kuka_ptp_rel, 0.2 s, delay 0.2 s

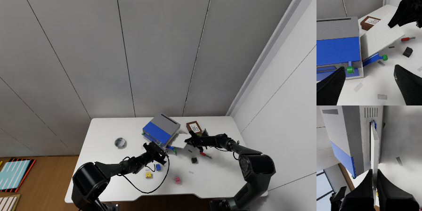R joints 0 103 -50 75 43 -23, 362 -154 140, 36 68 -64, -41 -50 -76, 5. L joints -43 96 -35 4 -27 -2, 302 13 165, 61 -62 -50, -71 -70 1, 75. Camera -84 59 985, 67 -3 -74, -3 -100 2

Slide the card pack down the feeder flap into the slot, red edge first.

R: PTP_REL {A1 0.62, A2 0.72, A3 -0.44, A4 0.77, A5 -0.40, A6 -0.42}
R: GRIP(0.0)
L: GRIP(75.1)
